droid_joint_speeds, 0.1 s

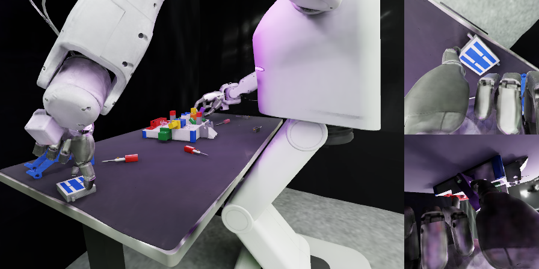R joints 56 -51 9 77 -103 -23 17, 486 -153 70, 16 62 -77, -92 -19 -35, 36, tips -41 -72 200, -37 -115 199, -18 -75 99, 1 -78 90, 19 -87 80. L joints 116 -57 -87 67 -95 -30 9, 415 547 31, 5 25 -97, 97 -22 0, 81, tips -56 52 200, -56 147 200, -17 75 101, 3 76 93, 21 82 84. Camera -30 775 243, 47 -85 -26, -88 -48 0

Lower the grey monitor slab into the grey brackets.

[0.00, 0.00, 0.00, 0.00, 0.00, 0.00, 0.00, 0.59, 0.000, 0.000, 0.000, 0.000, 0.000, 0.000, 0.000, 0.000, 0.000, 0.000, 0.000, 0.000, 0.000, 0.000, 0.000, -0.07, 0.01, 0.03, -0.04, 0.02, -0.02, 0.00, 0.12, 0.000, 0.000, 0.000, 0.000, 0.000, 0.000, 0.000, 0.000, 0.000, 0.000, 0.000, 0.000, 0.000, 0.000, 0.000]
